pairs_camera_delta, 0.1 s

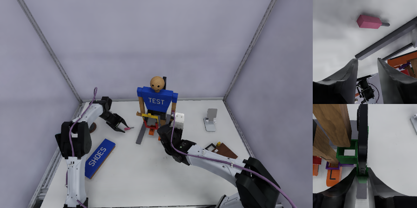R 101 140 784, 22 -43 87, 97 17 -16, 16. L -204 156 929, 46 55 70, 60 -77 22, 30. Camera 836, 0 -69 -72

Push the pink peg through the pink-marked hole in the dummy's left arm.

R: position x=+0 y=+0 z=+0 rotation rx=+0.0 ry=+0.1 rz=+0.0 grip=-16 | L: position x=-12 y=-12 z=-6 rotation rx=-6.1 ry=-11.4 rz=-9.8 grip=-1
